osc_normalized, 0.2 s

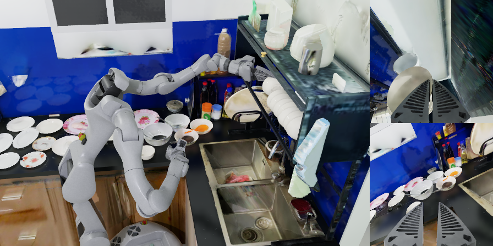R 301 80 228, 22 88 -43, 84 -40 -38, 35. L 774 -97 674, 54 -84 1, -25 -15 96, 6. Camera -217 -1385 1468, 31 77 -56, 93 -37 0

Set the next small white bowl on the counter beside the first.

[0.000, 0.000, 0.000, 0.000, 0.000, 0.000, 0.40, 0.002, 0.004, 0.003, 0.000, 0.000, 0.000, 1.00]
